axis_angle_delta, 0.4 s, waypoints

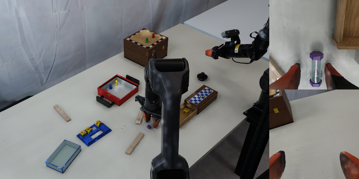R 322 -388 106, 89 -8 -45, -19 -96 -20, 71. L 268 74 20, 1 0 -100, -100 -2 -1, 31. Camera -301 715 870, 56 -54 -63, -70 -72 0

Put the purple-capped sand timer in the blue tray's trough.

right position: 0.0 0.0 -0.1; rotation: 0.00 0.23 0.97 0.6; gripper: 7.1
left position: -0.4 0.2 -0.3; rotation: 0.05 0.99 0.14 1.4; gripper: 3.2
